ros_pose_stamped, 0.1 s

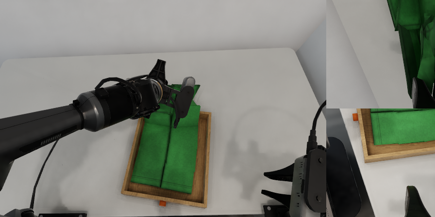R 72 -176 224, 29 50 -82, 93 -36 11, 25. L 347 30 154, 61 -8 -79, -73 33 -60, 11. Camera 17 6 621, 49 2 -87, -3 -100 -4
right_pose: {position: {x: 0.0722, y: -0.1764, z: 0.2235}, orientation: {x: -0.777, y: -0.552, z: -0.276, w: 0.125}}
right_gripper: {position: 0.0253}
left_pose: {position: {x: 0.3468, y: 0.0295, z: 0.1539}, orientation: {x: -0.535, y: 0.780, z: -0.218, w: 0.240}}
left_gripper: {position: 0.0111}

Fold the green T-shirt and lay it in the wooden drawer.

right_pose: {position: {x: 0.0721, y: -0.1765, z: 0.2235}, orientation: {x: -0.777, y: -0.552, z: -0.276, w: 0.125}}
right_gripper: {position: 0.0258}
left_pose: {position: {x: 0.3097, y: 0.0293, z: 0.2119}, orientation: {x: -0.532, y: 0.742, z: -0.307, w: 0.271}}
left_gripper: {position: 0.0000}
